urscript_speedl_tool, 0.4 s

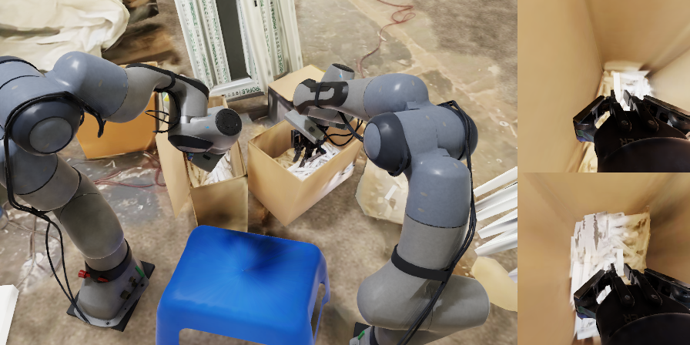R 131 1077 934, -31 92 -22, -65 -4 76, 27. L -175 1015 899, -30 85 44, 90 11 41, 26. Camera 1184, 0 77 64, 100 0 0

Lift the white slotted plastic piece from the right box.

speedl(in_tool([-0.010, -0.003, 0.026, 0.00, 0.00, 0.00]), a=5) # right
rq_move(177) # right
speedl(in_tool([0.000, -0.002, -0.004, 0.00, 0.00, 0.00]), a=5) # left
rq_move(181) # left
